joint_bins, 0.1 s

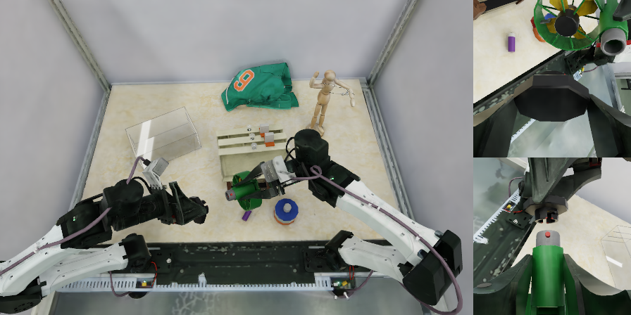R joints 40 57 47 -6 -68 -34, 117 -16 289, -31 94 -9, 89 33 32, 32. L joints -62 29 47 -44 -4 -53, 90 106 252, 47 -76 -44, -34 -62 71, 70. Camera -165 -23 952, 50 2 -87, 0 -100 -3

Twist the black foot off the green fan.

117 108 127 106 130 117 0 133 145 128 123 129 119 89
